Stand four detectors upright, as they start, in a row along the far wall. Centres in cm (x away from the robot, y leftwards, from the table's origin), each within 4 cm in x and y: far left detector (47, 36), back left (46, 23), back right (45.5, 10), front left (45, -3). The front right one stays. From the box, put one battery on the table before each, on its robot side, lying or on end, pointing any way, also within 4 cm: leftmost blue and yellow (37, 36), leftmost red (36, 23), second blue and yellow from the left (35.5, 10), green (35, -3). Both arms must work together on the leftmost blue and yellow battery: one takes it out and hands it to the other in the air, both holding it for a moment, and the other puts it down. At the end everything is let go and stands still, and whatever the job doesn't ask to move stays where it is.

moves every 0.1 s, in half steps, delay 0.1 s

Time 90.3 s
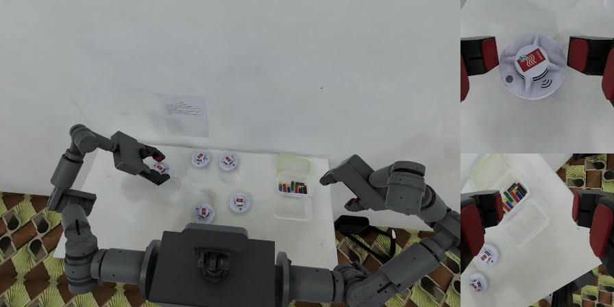C558 R606746361503595530567521428106e650688314 L425805421550585515533498406074e345749353

L554498599506460497490e551520527
L548488586508466495490e544518522
L540484564507474493490e536514515
L526490538504486496490e521508508
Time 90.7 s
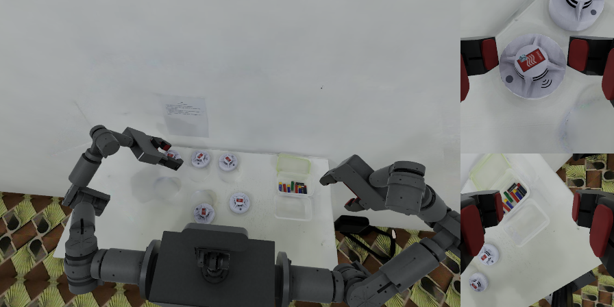C558 R606746361503595530567521428106e650688314 L435805440546583532557500418074e355753358

L509496515e509502505
hold
hold
hold
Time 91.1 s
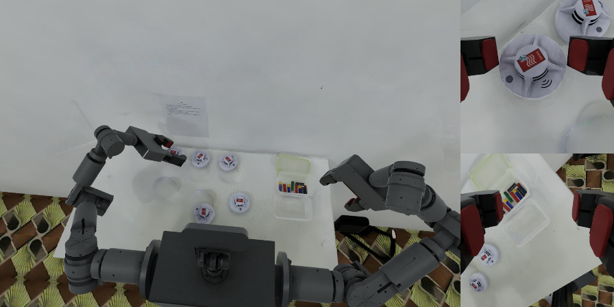C558 R606746361503595530567521428106e650688314 L438805443545582534560500420074e357754359

hold
L500502500
L500506500
L500508500
L500506500
L500506500
L500506500
L500506500
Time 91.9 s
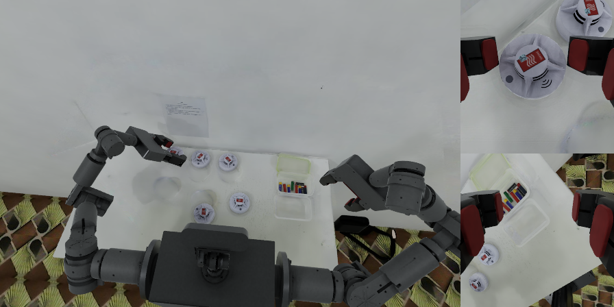C558 R606746361503595530567521428106e650688314 L437805443545582534560500420074e357755359

L502504500
L500504500502498500490
L500506500
L500506500
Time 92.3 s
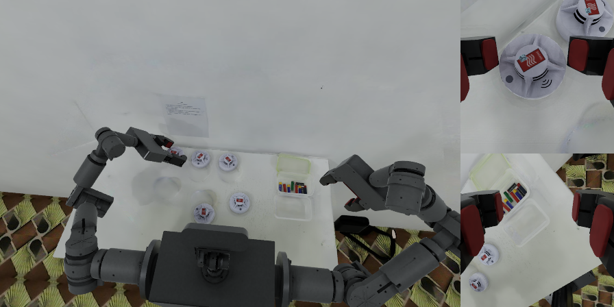C558 R606746361503595530567521428106e650688314 L438806443545582535561501421074e357756359

L500504500
L500506500
L500506500
hold
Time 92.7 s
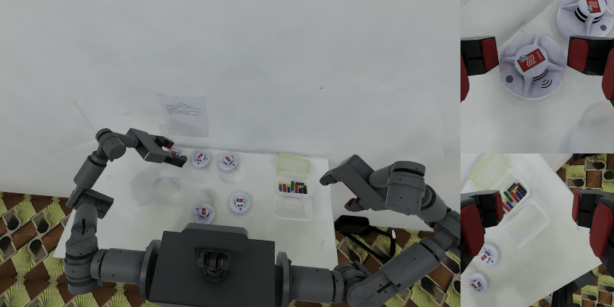C558 R606746361503595530567521428106e650688314 L438807443545582535561501421074e357757358

hold
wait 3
L500500500500500500540
L500500500500500500540
L500500500500500500540
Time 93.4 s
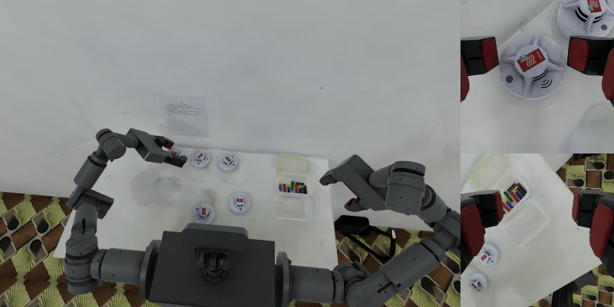C558 R606746361503595530567521428106e650688314 L438807443545582535561501421090e357757358

hold
L500500500500500500506
L500500500500500500508
hold
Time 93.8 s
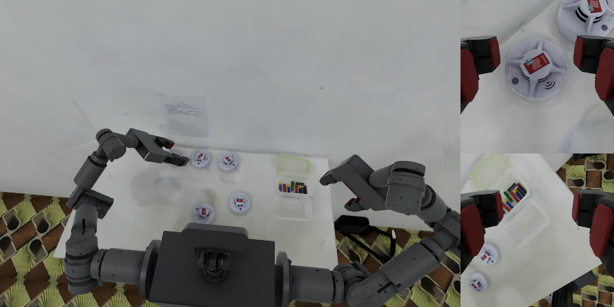C558 R606746361503595530567521428106e650688314 L438807443545582536561501421106e357757358

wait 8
L496490498
L491478495
L491474493
L493480495
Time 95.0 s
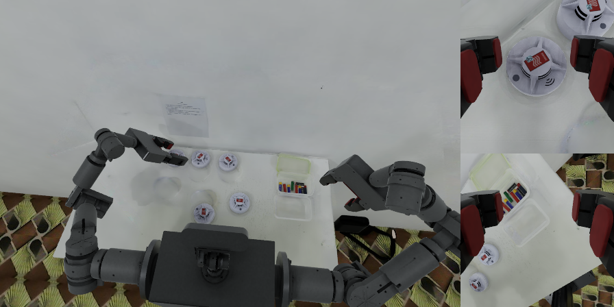C558 R606746361503595530567521428106e650688314 L437806443545582535561501421106e356756358

L498478496
L498474498
L498470500
L500472500
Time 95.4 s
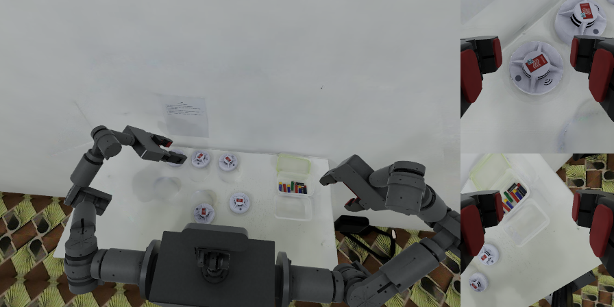C558 R606746361503595530567521428106e650688314 L436800442545582536561501421106e356753359

L500470498
L498476498
L500488500
hold
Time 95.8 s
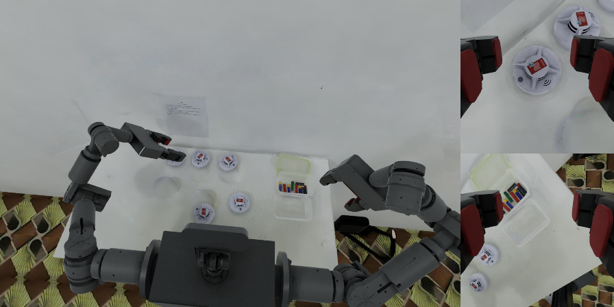C558 R606746361503595530567521428106e650688314 L436795442545582536561501421106e356750361

hold
hold
L499502494496498500500e502498502
L496504480490492503500e509492507
L491506465485484507500e517486514
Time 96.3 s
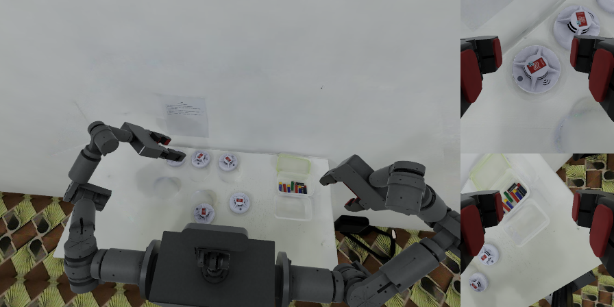C558 R606746361503595530567521428106e650688314 L435795441544583535563499422106e357749362

L482506454481478512500e526478520
L473502448479472514500e530472523
L463496451481466516500e535468525
L458490456484466518500e534468523
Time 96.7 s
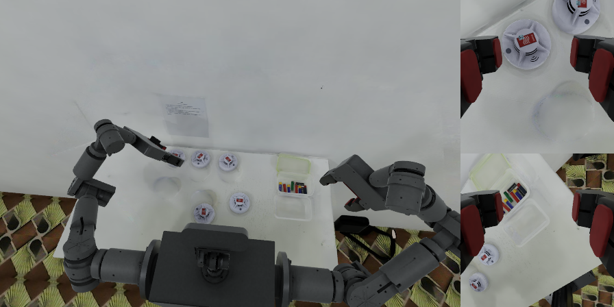C558 R606746361503595530567521428106e650688314 L431796431532590529576494435106e362744366

L456486464490470517500e532468519
L462484476493474515500e523476514
L475490486497484508500e515484509
L489494495500494504500e504494504
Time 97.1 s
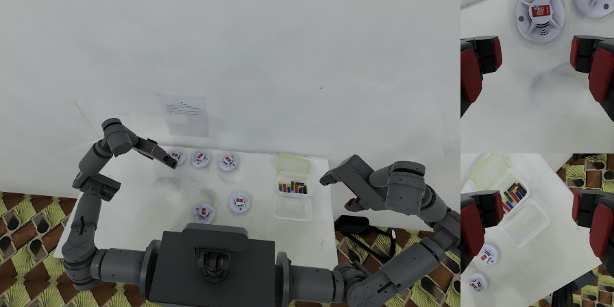C558 R606746361503595530567521428106e650688314 L423794424516595527588499452106e368739369

hold
hold
hold
hold
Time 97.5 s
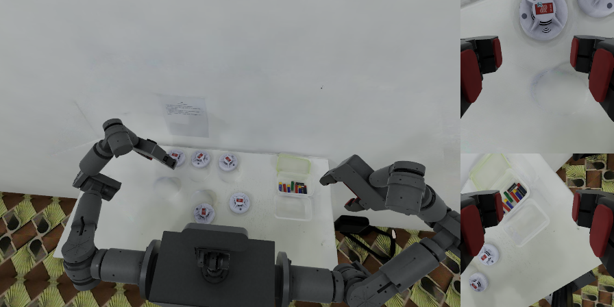C558 R606746361503595530567521428106e650688315 L423794424514595527588500453106e368738370

R494502503500498500500e498500502
R475506512500490500500e491498511
R450512523500480500500e484498520
R425520533500470498500e473496531
R401526542500462498500e463494538
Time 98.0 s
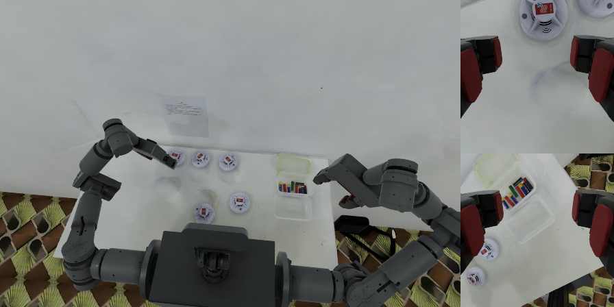C558 R599748365500595531574521435106e647688317 L423794424514595527588500453106e368738370

R382534545500454498500e456496544
R366542547502448498500e450498549
R352548546504442498500e443500552
R339554543508436497500e437504552
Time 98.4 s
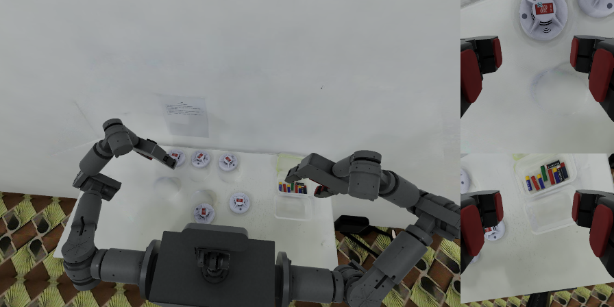C558 R574756374491595530592519465106e638688326 L423794424514595527588500453106e368738370

R331560536510432495500e431506553
R326564527512430495500e425510551
R325566515512428497500e424514547
R325566503514428499500e424516541
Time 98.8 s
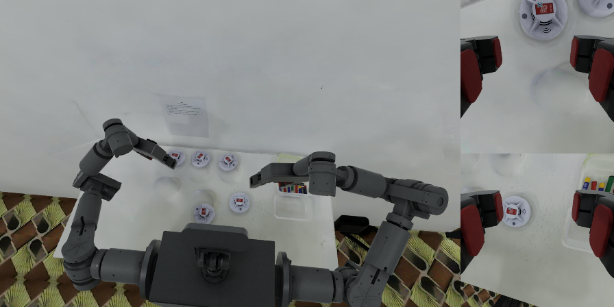C558 R538768381479593529597517515106e624689337 L423794424514595527588500453106e368738370

R328566490516428498500e423518537
R335564477518430498500e423520531
R346560466518434500500e428520527
R361554457518438500500e434520520
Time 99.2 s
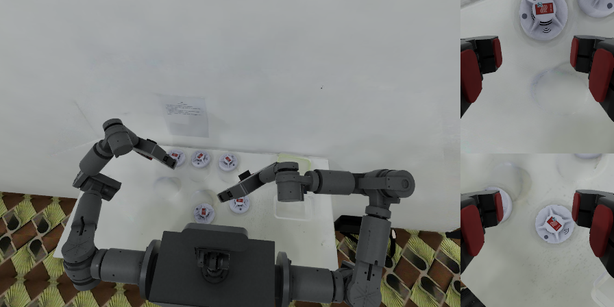C558 R504781378466590526577511562106e609693344 L423794424514595527588500453106e368738370

R377548453516442500500e439520516
R395540452514450503500e449518511
R417530456512460503500e461514508
R440522465510472501500e470510505
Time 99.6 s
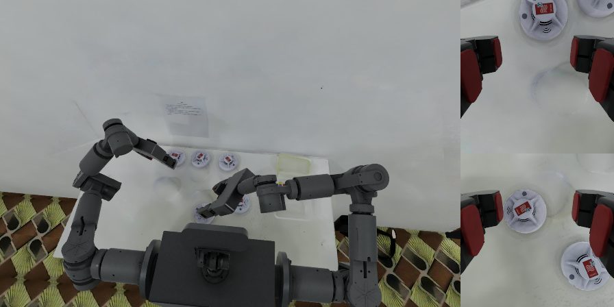C558 R480790369456587521547503588106e597697347 L423794424514595527588500453106e368738370

R466512479506484501500e482506502
R487504491502494502500e494502501
hold
hold
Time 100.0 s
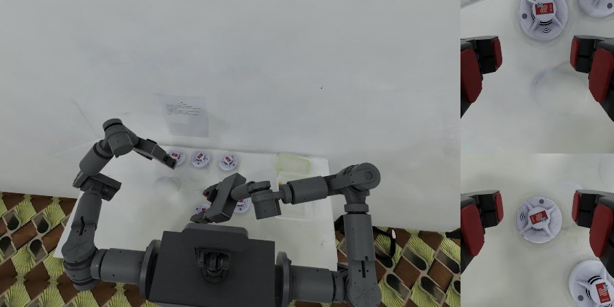C558 R473793365453586519538500593106e594698348 L423794424514595527588500453106e368738370

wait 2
R498512502
R496524504
R496528502
R496524500
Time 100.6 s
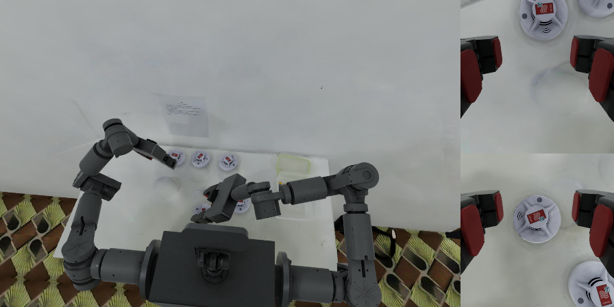C558 R473796365453586519538500592106e594699348 L423794424514595527588500453106e368738370

R498518502
R498518502
R498518500
R500516498
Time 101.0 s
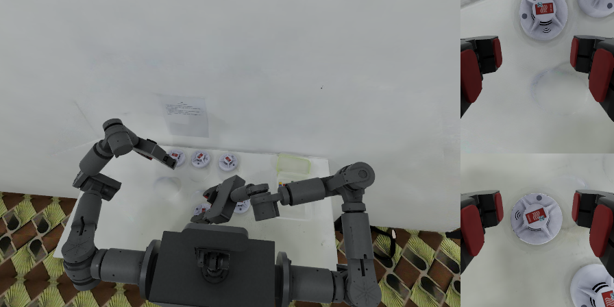C558 R473800366453586519538500592106e593702349 L423794424514595527588500453106e368738370

R500514500
R500512500
R500512500
R500512500
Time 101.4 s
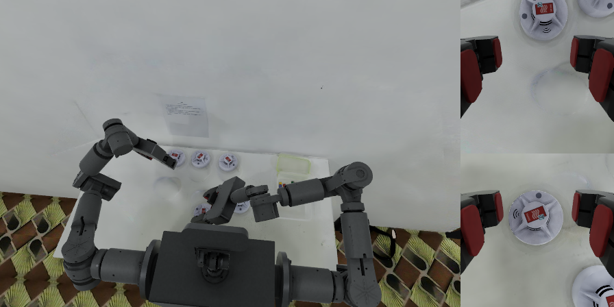C558 R473803366453586519538500592106e593703350 L423794424514595527588500453106e368738370

R500510500
R498508500
R498508500
R500506498
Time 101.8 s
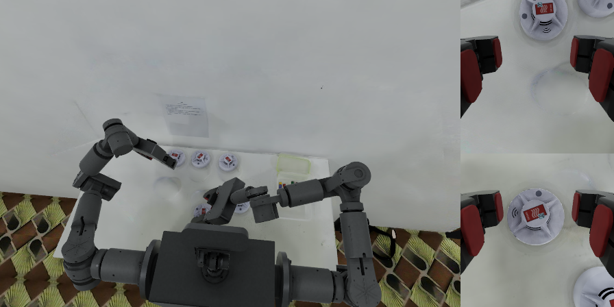C558 R473805366453586519538500592106e593704350 L423794424514595527588500453106e368738370

R500504500
R500504500
R500506500
R500506500
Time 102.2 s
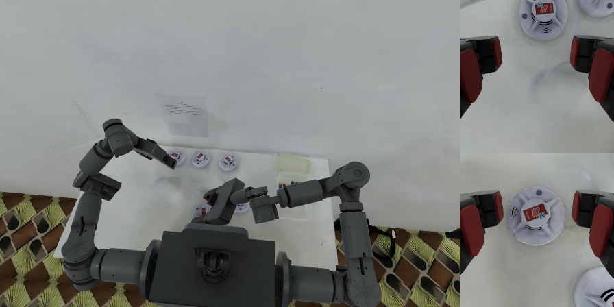C558 R473806366453586519538500592106e593705350 L423794424514595527588500453106e368738370

R500504500
R500504500
R500504500
R500506500
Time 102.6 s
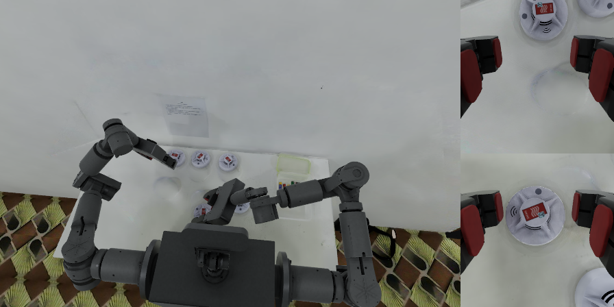C558 R473807366453586519538500592106e593705350 L423794424514595527588500453106e368738370

R500506500
R500506498
R500504498
R500504500
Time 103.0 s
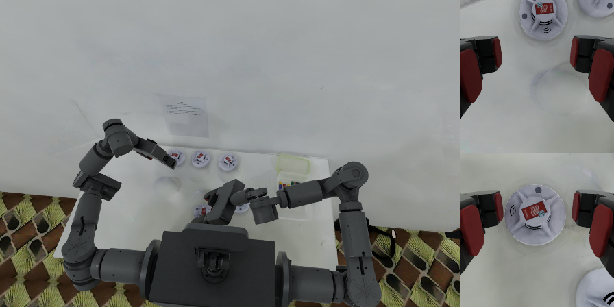C558 R473808366453586519538500592106e593706350 L423794424514595527588500453106e368738370

hold
hold
hold
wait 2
R500500500500500498460
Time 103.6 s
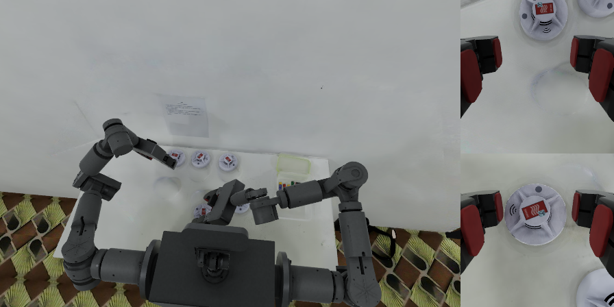C558 R473808366453586519538500592106e593706350 L422794424514595527588500453106e368738370

R500500500500500498460
R500500500500498500460
R500500500500500500460
R500502500500500500460
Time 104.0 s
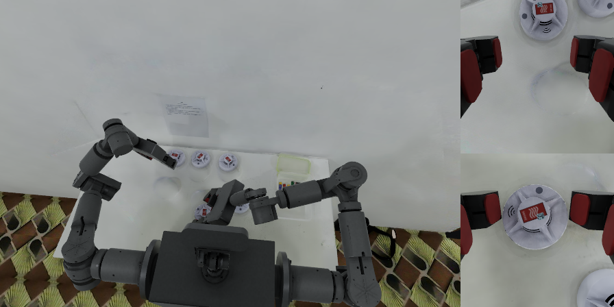C558 R473809366453586519538500593075e592706350 L422794424514595527588500453106e368738370

R500500500500500500460
R500500502500500500460
hold
hold
